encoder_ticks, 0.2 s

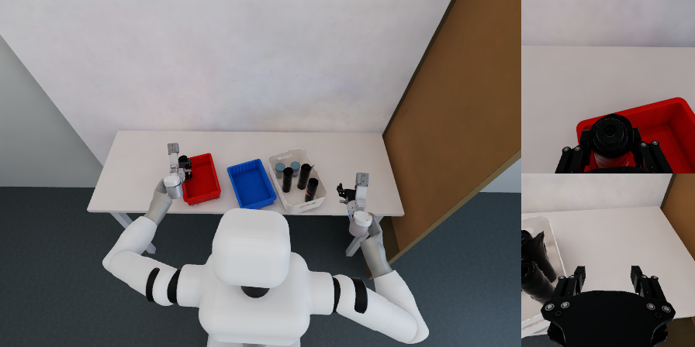R joints -14 50 7 -123 66 36 -32, 481 -356 205, 88 -7 -47, -7 -100 0, 57. L joints -32 48 39 -82 -70 21 30, 631 382 136, 86 14 -50, 16 -99 0, 40. Camera -167 -27 1236, 56 3 -83, 5 -100 0
1889,2622,2130,647,2795,2460,1683,57,1681,2594,2490,1111,1249,2283,2384,40

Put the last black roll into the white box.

1889,2622,2130,647,2795,2460,1683,58,1671,2605,2478,1075,1227,2314,2411,28
